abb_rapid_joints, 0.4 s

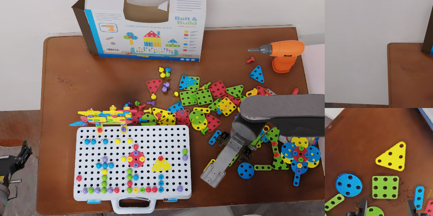R joints 68 61 -98 -120 -10 32 69, 284 -198 54, -1 0 -100, 88 48 -1, 57. L joints 8 19 -21 -118 3 55 -41, 466 329 168, 79 -18 -59, -24 -97 -2, 70. Camera 120 67 1089, 31 -12 -94, -36 -93 0
T_ROB_R: MoveAbsJ [68.3,61.3,-98.0,-119.7,-10.1,31.7,68.8], vmax, fine, tool0;
T_ROB_R: g_MoveTo 57.4;
T_ROB_L: MoveAbsJ [8.1,18.7,-20.6,-117.5,2.8,54.7,-40.7], vmax, fine, tool0;
T_ROB_L: g_MoveTo 70.4;

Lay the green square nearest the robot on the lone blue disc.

T_ROB_R: MoveAbsJ [69.0,59.9,-101.4,-118.3,-9.7,32.0,65.7], vmax, fine, tool0;
T_ROB_R: g_MoveTo 55.9;
